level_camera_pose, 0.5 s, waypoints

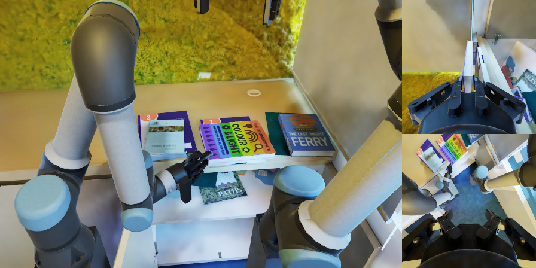R 43 120 410, 0 100 0, 87 0 -49, 85. L 22 712 785, 77 -2 63, 1 100 2, 25. Camera 1183, 0 61 79, 100 0 0
R511530353500600500587500451085 L506678446577498563501600502025

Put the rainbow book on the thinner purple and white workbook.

L509682445582498558502600501000
